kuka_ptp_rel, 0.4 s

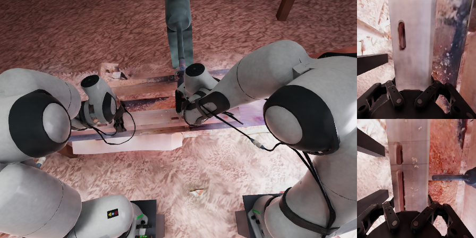R joints 14 20 15 -131 -12 149 -52, 455 -39 35, 0 -2 -100, 100 1 0, 89. L joints 12 12 -7 -146 -2 157 -84, 452 333 30, 0 -3 -100, 100 1 0, 90. Camera 3 -1 910, 45 6 -89, -4 -100 -9

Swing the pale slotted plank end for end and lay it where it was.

R: PTP_REL {A1 0.40, A2 -0.11, A3 -0.38, A4 -0.08, A5 0.29, A6 0.03, A7 -0.19}
L: PTP_REL {A1 0.43, A2 0.22, A3 -0.44, A4 0.22, A5 -1.17, A6 -0.04, A7 0.69}
